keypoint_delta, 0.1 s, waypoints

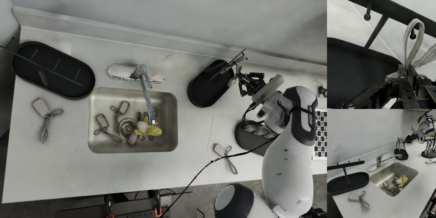R 633 715 306, -37 58 72, 63 -42 66, 9. Camera 1018, 35 92 17, 93 -36 0

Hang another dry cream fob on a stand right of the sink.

R499503504506496506495504494
